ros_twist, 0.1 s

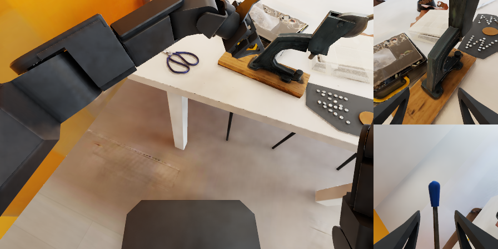R 444 -409 287, 50 -65 58, -6 -69 -72, 48. L 626 -158 118, 18 -86 -48, -98 -14 -13, 69. Base. Camera 218 23 383, 50 0 -87, 0 -100 0

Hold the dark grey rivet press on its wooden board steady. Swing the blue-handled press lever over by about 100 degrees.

right_twist: {linear: {x: -0.004, y: 0.006, z: 0.000}, angular: {x: 0.00, y: 0.00, z: 0.00}}
right_gripper: {position: 0.050}
left_twist: {linear: {x: 0.001, y: 0.042, z: 0.015}, angular: {x: 0.01, y: 0.00, z: 0.05}}
left_gripper: {position: 0.070}
cmd_vel: {linear: {x: 0.000, y: 0.000}, angular: {z: 0.00}}
